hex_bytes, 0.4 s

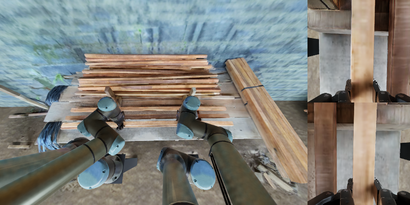R 183 710 224, 0 100 0, 2 0 -100, 31. L -228 712 216, 0 100 0, -2 0 100, 32. Camera 826, 0 87 49, 100 0 0

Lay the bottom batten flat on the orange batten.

7FF804831800800800FF38017FD830800800800FE9
